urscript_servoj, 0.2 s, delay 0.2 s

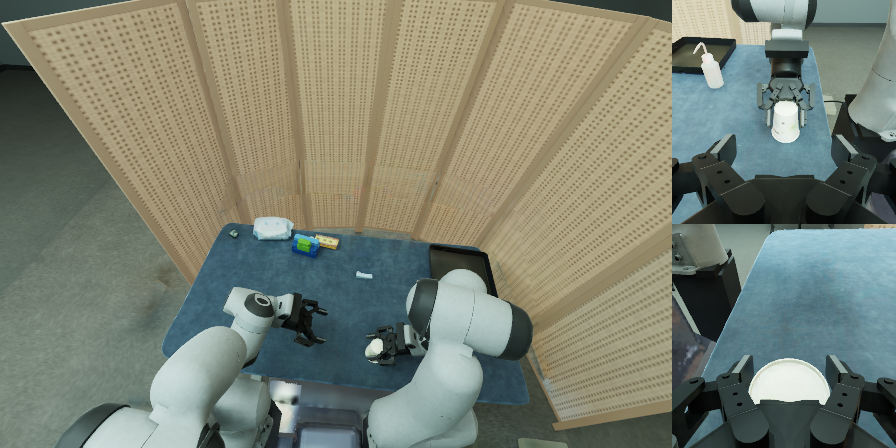R joints 6 11 -25 -164 69 113 140, 252 -162 67, -1 87 -50, 100 1 0, 65. L joints 2 -35 -17 -175 -86 113 91, 254 11 222, 2 -86 -50, -100 -2 0, 85. Camera -104 -22 1148, 66 2 -75, 7 -100 3
servoj([0.1106, 0.1876, -0.4418, -2.8565, 1.2013, 1.9786, 2.4471]) # right
rq_move(61) # right
servoj([0.0337, -0.6188, -0.3029, -3.0594, -1.5034, 1.9762, 1.5821]) # left
rq_move(1) # left

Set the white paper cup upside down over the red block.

servoj([0.1072, 0.1913, -0.4337, -2.8464, 1.1934, 1.9756, 2.4522]) # right
rq_move(1) # right
servoj([0.0356, -0.6195, -0.3063, -3.0618, -1.5032, 1.9736, 1.5804]) # left
